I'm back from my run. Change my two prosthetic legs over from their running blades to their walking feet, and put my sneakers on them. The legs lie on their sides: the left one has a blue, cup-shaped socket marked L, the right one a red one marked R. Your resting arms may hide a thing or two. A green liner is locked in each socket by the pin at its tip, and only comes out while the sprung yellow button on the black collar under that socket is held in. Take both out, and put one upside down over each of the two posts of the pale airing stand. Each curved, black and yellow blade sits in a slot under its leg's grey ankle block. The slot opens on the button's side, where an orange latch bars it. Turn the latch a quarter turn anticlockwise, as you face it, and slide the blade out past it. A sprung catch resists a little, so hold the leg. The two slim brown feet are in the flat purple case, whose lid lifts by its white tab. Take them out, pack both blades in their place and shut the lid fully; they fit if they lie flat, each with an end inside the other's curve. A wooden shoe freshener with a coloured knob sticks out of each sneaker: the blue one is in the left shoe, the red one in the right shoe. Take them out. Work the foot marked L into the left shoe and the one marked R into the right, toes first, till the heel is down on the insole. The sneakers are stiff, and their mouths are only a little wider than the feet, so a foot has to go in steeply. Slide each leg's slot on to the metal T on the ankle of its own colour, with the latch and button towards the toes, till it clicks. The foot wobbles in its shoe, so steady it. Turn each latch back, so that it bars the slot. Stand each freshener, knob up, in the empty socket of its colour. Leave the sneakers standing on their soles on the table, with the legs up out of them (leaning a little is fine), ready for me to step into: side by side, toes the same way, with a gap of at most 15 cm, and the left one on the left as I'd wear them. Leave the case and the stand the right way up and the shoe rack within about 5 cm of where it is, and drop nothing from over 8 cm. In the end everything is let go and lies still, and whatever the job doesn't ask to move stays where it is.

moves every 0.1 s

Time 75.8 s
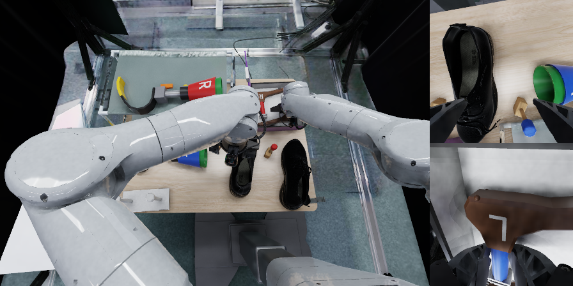C571 R579697354523590537403526497021e596594272 L513663291499600491401500517077e450569259

R501501500
hold
hold
hold
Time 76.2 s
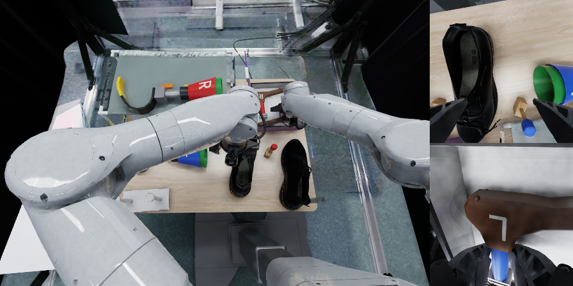C571 R579697354523590537403526497021e596594272 L513663291499600491401500517077e450569259

hold
R500485499 L502496501498495499465
R500470499 L504492502496490499465
R499459505 L504489507497489499478
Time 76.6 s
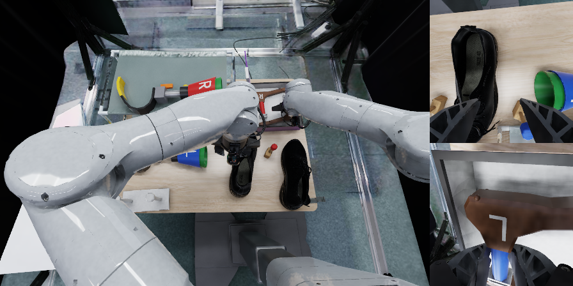C571 R580691352524590536404527497021e601589274 L514661291501599487400502507044e451569259

R499470506 L504493506499493500500
R495472499501497500490 L503493505498493500500
R492468491501495499490 L505490503496490499500
R490462491502494499490 L505489507497488499500
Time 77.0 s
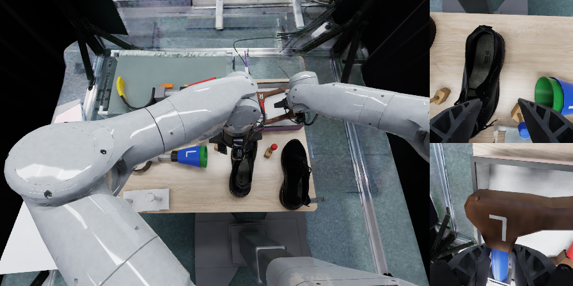C571 R578680350523590537404528492021e608580276 L515658292504598482400503494042e452567260

R493476496501496500490 L503493505499493499500e504489503
R489483490501494499490 L503493504498493499500e504488503
R485483480502490498490 L503491503496489500500
R481482477502487498490e516490499 L504490506496488500500
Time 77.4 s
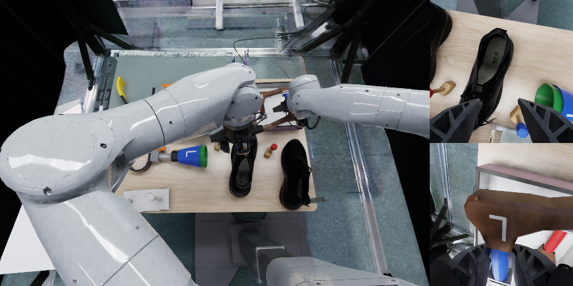C571 R573673344521589541407531481021e613574276 L517654293508597478402503479042e453564261

R483482476502487497490e513491498 L505490506497489499500
R480482475502488497490 L505489506497488499500
R481482476502488497490 L505489505496488499500
R482482477502488497490 L505489506496488499500e504489502
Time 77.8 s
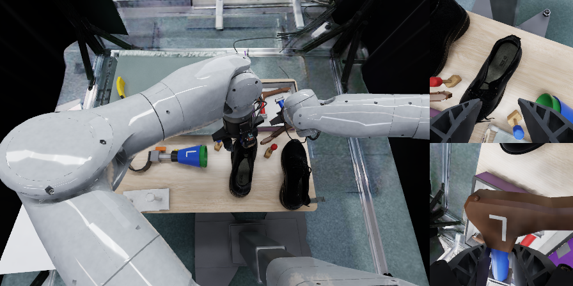C571 R565667333517587546413536466021e617570276 L519650294514596474408503462042e453563262

R482482476502487497490 L505488506496488499500e504487502
R482483477502487497490 L503490506497489500500
R483483476501488497490 L504490505497488499500
R482482475501487497490 L505490504496488499500
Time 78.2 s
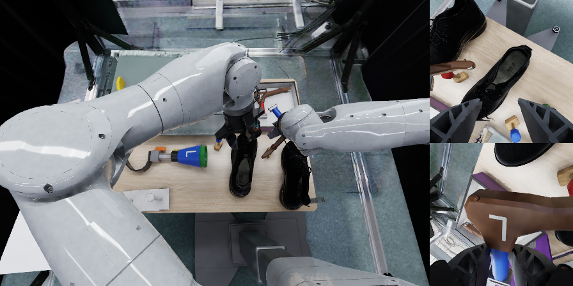C571 R558661322512586550422540451021e617566276 L521646296520594471416502446042e454560262

R482482476502487497490e500494500 L504489505496488499500
R481482476502487497490e498494500 L504489506496488499500
R480483474502487497490 L505489506496488499500e501490500
R480482476502488497490 L504489506497488499500e501489499
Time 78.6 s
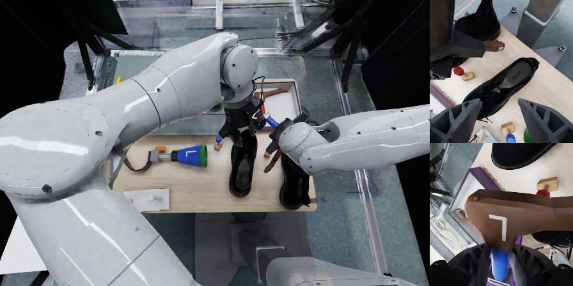C571 R551655312507584553435545439021e616563276 L524641297527591469427499432042e454558262

R480482476502487497490 L503490505497488500500
R480482476502487497490 L504490504496488499500
R482483478502488498490 L503491505497489499500
R488488486501493499490 L502493504498493499500
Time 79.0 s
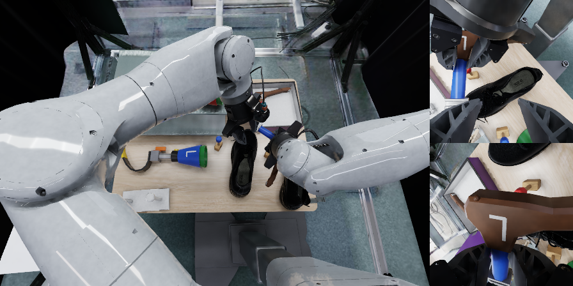C571 R544649302502583555447548430021e613559277 L525638298533589469438496422042e454557261

R490490490501494499490e488484500 L502494504498494499500
R490490489502494498490e486482500 L502494504498494499500e501493499
R491490490502494498490 L502495503499494499500e501491499
R492492492501495499490 L500497503499495501500
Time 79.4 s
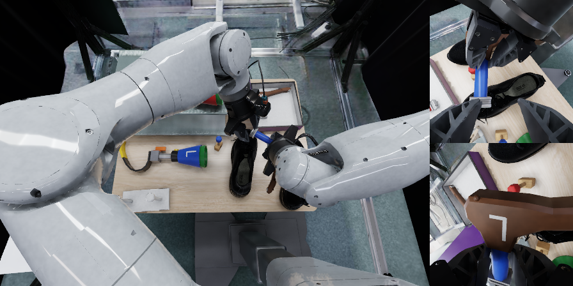C571 R540647298499583556454550426021e609555277 L526636299537588470445495417042e454555261

R494493494501496500490 L501498500499497501500
R494493494501497500490e492487499 L501498501499498500500
R495494496501497499490e490485498 L501498501499498499500
R496494498502497499490 L501498501
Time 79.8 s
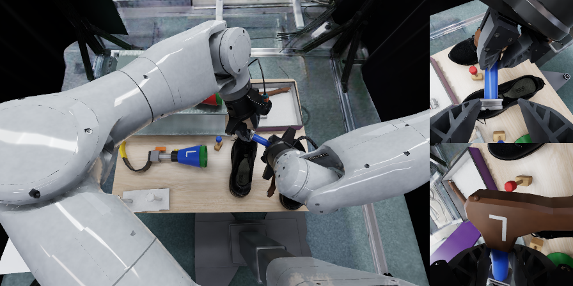C571 R538645295497583556458550424021e606551276 L527635299538588470447493415042e454554261

R498495497 L501498501500498500500
R497496497501498500490 L501498502500497500500
R496496497 L501497501e502493500
R497496498e493489498 L501498501e503492501
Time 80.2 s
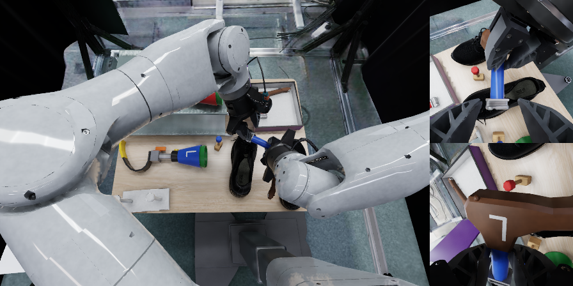C571 R538645294497582556460551424021e605550276 L527634300539587471450493414042e454553261

R498496500e494489498
R500496502
R500498501
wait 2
R499498501
R499498501
L505508498500499501500
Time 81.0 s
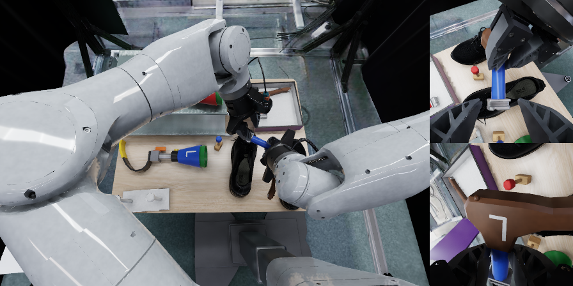C571 R537644294497582557460551424021e604548276 L527634300539588471450493413042e454552261

L509515496
L509516492500500502500
L507513494
L506510494
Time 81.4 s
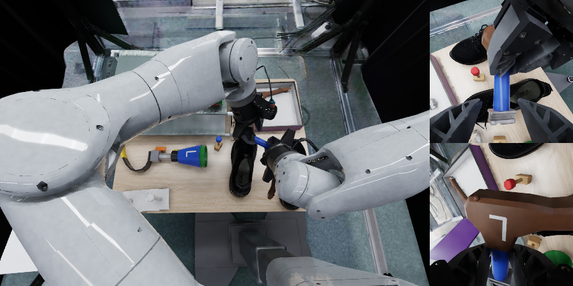C571 R537644294497582557460551424021e604548276 L531640299537589472451493413042e456554262

L503510495
L502508496
L502507496
L503506497
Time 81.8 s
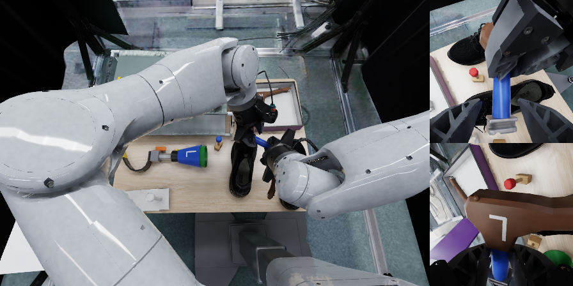C571 R537644294496582557460551424021e604548276 L532642298537588472451493413042e456555263

L502506496
L502506497
L502506497
L501504498500500501460
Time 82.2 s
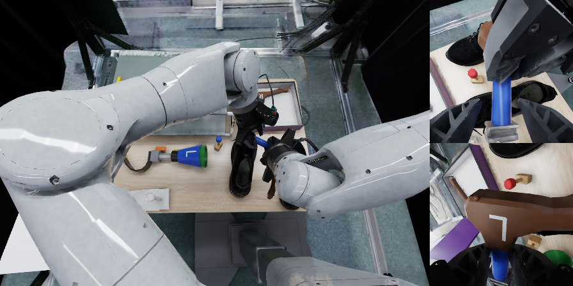C571 R537644294496582557460551424021e604548276 L533644297537589472451493413034e457555263

L500502498500500501460
L500501498500501501473
L500500499500500500479
L500500499500500500479
L500500499500500500479
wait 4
R500500500500499500521
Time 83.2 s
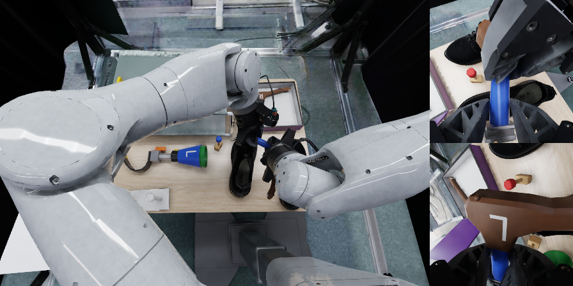C571 R537644294496582557460551424023e604548276 L533644297536589472451493413021e457555263

R500500500500499500521
R501500500500500499516
R503501500
R503501500
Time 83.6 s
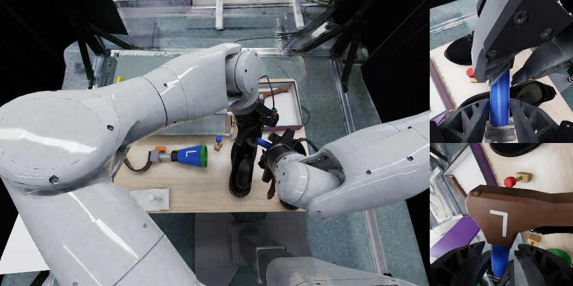C571 R537643294496582557460551424041e604548276 L533645297536589472451493413021e457555263

R503502500
R503502500
R503502500
R503502500
R503502500
R502501500
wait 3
R504488493500499500500 L501502500505502498490
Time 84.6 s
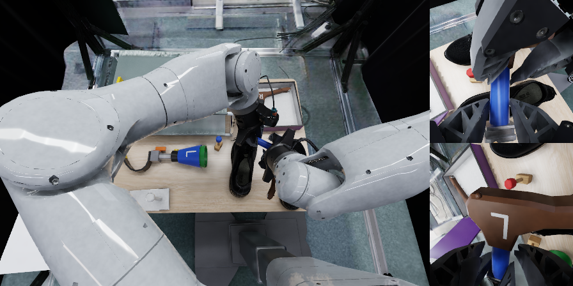C571 R538643293496582557461551424041e605547276 L533645297537589473451494413021e456555263

R507476485499498501500 L501503499510504497490
R506472485 L501503497510505497490
R517482497499494502500 L501503496511505496490
R528492507498489502500e555492485 L501503497512505496490
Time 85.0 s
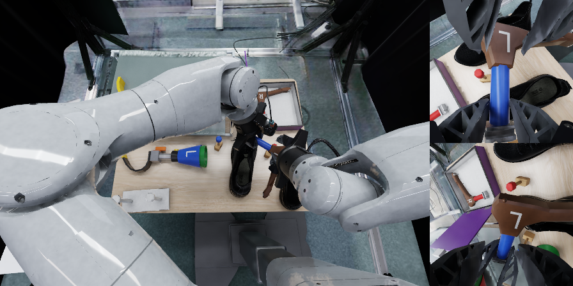C571 R542635290490583555467549420041e615542272 L533646297540590486445511417021e451555259

R535497511498491502500 L501503495510504497490
R535498511498492502500 L501503496510504497490
R536499512497491502500 L501503497511505496490
R535500512497492502500 L501503496510505496490
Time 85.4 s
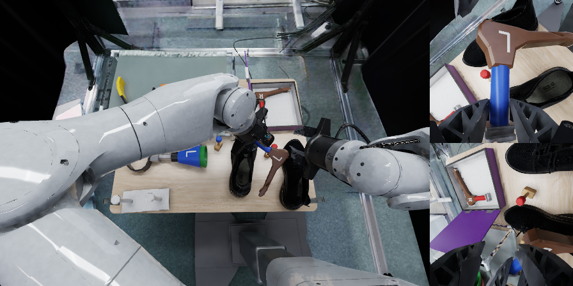C571 R555634294479584550479545414041e638541262 L534647296545590497441527424021e447556254

R536500512496492502500e542491463 L502503496510505496490e488509487
R536499513497491502500e535487461 L504503497511505496490e488510487
R536497517499492502500 L506502496510504495490
R535498515498492502500 L507501496510505495490
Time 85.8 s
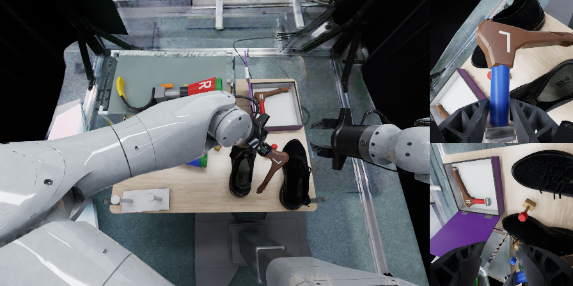C571 R568635298469586541491541409041e652539247 L535648296550586509438543434021e442559250

R536498515497491502500 L507502497511505496490
R534498515498492503500 L507502496510505496490
R534498516498492503500 L507502496509505496490
R535499515497490502500 L508502497510506495490
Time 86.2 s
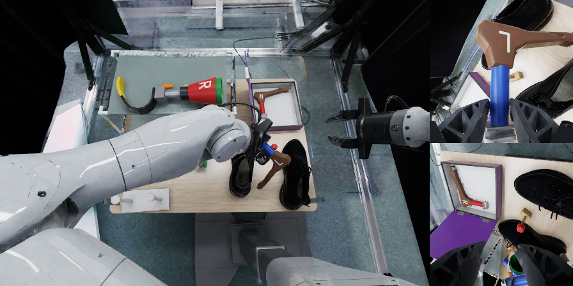C571 R581635303460586531505536407041e659539237 L538648296556581518436556447021e440561247

R535498516498491502500 L509502497509506495490
R535499515498491502500 L509501497508505496490
R535499515498490502500 L511499498510506495490
R534499515498492502500 L511499497509506495490e497510495
